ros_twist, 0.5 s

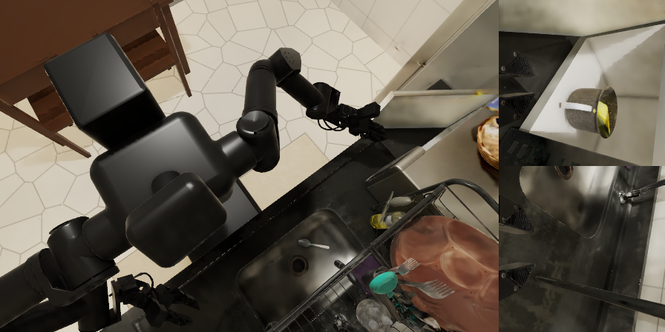R 253 -205 173, 68 32 -67, 42 -91 0, 36. L 133 778 165, 65 62 -44, 68 -73 -4, 20. Camera 198 63 1181, -25 17 -95, 57 82 0

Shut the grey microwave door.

right_twist: {linear: {x: 0.000, y: 0.000, z: 0.000}, angular: {x: 0.00, y: 0.00, z: 0.00}}
right_gripper: {position: 0.036}
left_twist: {linear: {x: -0.142, y: 0.006, z: 0.009}, angular: {x: 0.01, y: -0.01, z: 0.24}}
left_gripper: {position: 0.006}
